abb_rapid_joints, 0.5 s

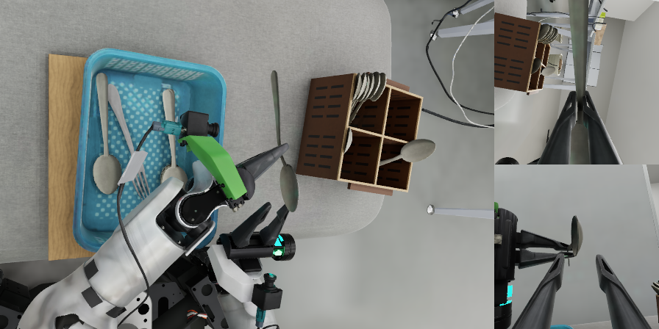R joints 11 0 19 -6 6 -23 -61, 214 -122 213, 71 -14 69, -11 -99 -9, 30. L joints -37 -3 -38 3 -113 25 15, 301 -109 234, 46 -89 -5, 15 2 99, 7. Camera 312 193 716, -5 -47 -88, -1 -88 48
T_ROB_R: MoveAbsJ [10.6,-0.4,18.6,-6.5,5.6,-22.9,-60.6], vmax, fine, tool0;
T_ROB_R: g_MoveTo 30.0;
T_ROB_L: MoveAbsJ [-36.7,-3.2,-38.4,2.5,-112.9,24.8,14.8], vmax, fine, tool0;
T_ROB_L: g_MoveTo 7.3;

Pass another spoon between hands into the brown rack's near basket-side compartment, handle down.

T_ROB_R: MoveAbsJ [7.3,-1.0,17.9,-9.9,5.1,-22.5,-53.8], vmax, fine, tool0;
T_ROB_R: g_MoveTo 31.3;
T_ROB_L: MoveAbsJ [-36.7,-3.1,-38.5,2.5,-113.0,24.8,14.7], vmax, fine, tool0;
T_ROB_L: g_MoveTo 0.0;
